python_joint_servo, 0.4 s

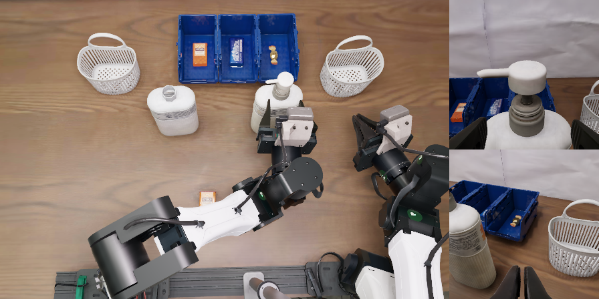R joints -19 50 20 10 -39 -11, 303 -245 198, 90 34 -27, 35 -94 -2, 6. L joints -65 107 57 41 -61 -7, 329 -96 215, 100 -5 -7, -5 -100 -1, 60. Camera 30 36 908, 29 -2 -96, -3 -100 1
right.servo_j([-0.334, 0.865, 0.347, 0.175, -0.679, -0.189])
right.gripper.move(0.006)
left.servo_j([-1.131, 1.866, 0.990, 0.720, -1.065, -0.121])
left.gripper.move(0.060)

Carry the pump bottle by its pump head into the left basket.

right.servo_j([-0.334, 0.861, 0.347, 0.175, -0.679, -0.189])
right.gripper.move(0.007)
left.servo_j([-1.066, 1.899, 1.050, 0.696, -0.996, -0.104])
